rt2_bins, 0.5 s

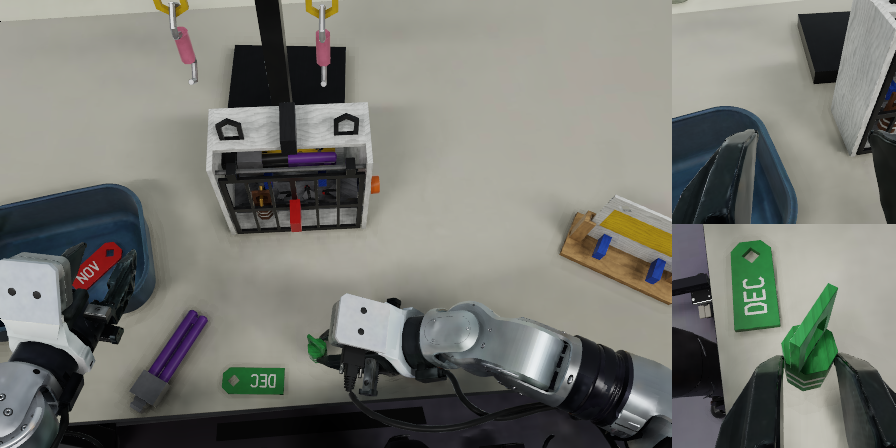R 208 4 65, 13 76 -64, 98 -19 -2, 20. L 280 206 186, 91 -21 -35, -22 -97 0, 43. Camera 64 3 709, 41 -2 -91, -6 -100 0

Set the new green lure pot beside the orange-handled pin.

0 136 102 129 129 128 59 255 128 128 128 128 128 128 116
